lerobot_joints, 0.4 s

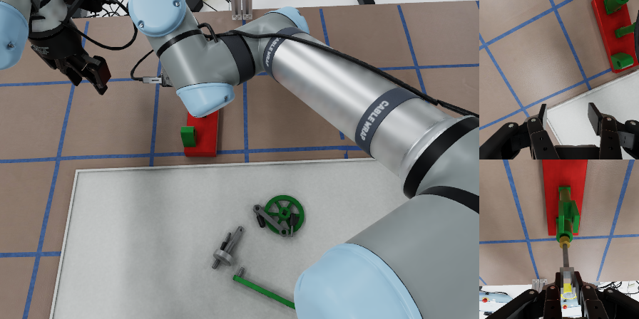R joints 120 -49 68 -136 -107 -151, 713 104 187, 51 -2 -86, 4 100 0, 21. L joints -84 -104 -90 -75 91 30, 599 304 237, 0 0 -100, -42 -91 0, 57. Camera 176 -4 792, 41 2 -91, -2 -100 -4
{"right_j1.pos": 120.0, "right_j2.pos": -49.4, "right_j3.pos": 68.4, "right_j4.pos": -136.1, "right_j5.pos": -106.7, "right_j6.pos": -151.4, "right_grip.pos": 24, "left_j1.pos": -84.4, "left_j2.pos": -103.6, "left_j3.pos": -89.6, "left_j4.pos": -75.5, "left_j5.pos": 90.6, "left_j6.pos": 30.0, "left_grip.pos": 65}

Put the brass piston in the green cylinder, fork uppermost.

{"right_j1.pos": 120.1, "right_j2.pos": -49.2, "right_j3.pos": 69.0, "right_j4.pos": -136.7, "right_j5.pos": -106.7, "right_j6.pos": -151.3, "right_grip.pos": 0, "left_j1.pos": -84.4, "left_j2.pos": -103.6, "left_j3.pos": -89.6, "left_j4.pos": -75.5, "left_j5.pos": 90.6, "left_j6.pos": 30.0, "left_grip.pos": 65}
